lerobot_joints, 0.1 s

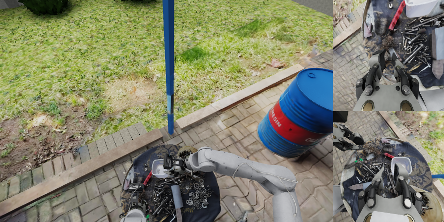R joints 9 -52 -1 -91 2 -13 38, 514 11 187, 30 74 -60, 91 -40 -4, 23. L joints 51 -47 -60 -125 46 23 -87, 437 185 115, 53 -16 -83, -38 -92 -6, 14. Camera 222 125 1115, 56 -23 -79, -38 -93 0
{"right_j1.pos": 8.9, "right_j2.pos": -51.7, "right_j3.pos": -1.4, "right_j4.pos": -90.9, "right_j5.pos": 2.1, "right_j6.pos": -13.1, "right_j7.pos": 37.6, "right_grip.pos": 19, "left_j1.pos": 51.1, "left_j2.pos": -46.8, "left_j3.pos": -60.4, "left_j4.pos": -124.6, "left_j5.pos": 46.0, "left_j6.pos": 23.0, "left_j7.pos": -87.4, "left_grip.pos": 12}

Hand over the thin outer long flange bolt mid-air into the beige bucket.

{"right_j1.pos": 0.7, "right_j2.pos": -35.8, "right_j3.pos": -0.1, "right_j4.pos": -107.3, "right_j5.pos": -3.4, "right_j6.pos": -14.7, "right_j7.pos": 19.7, "right_grip.pos": 19, "left_j1.pos": 12.6, "left_j2.pos": -47.8, "left_j3.pos": -18.7, "left_j4.pos": -109.1, "left_j5.pos": 27.8, "left_j6.pos": 38.5, "left_j7.pos": -87.5, "left_grip.pos": 11}
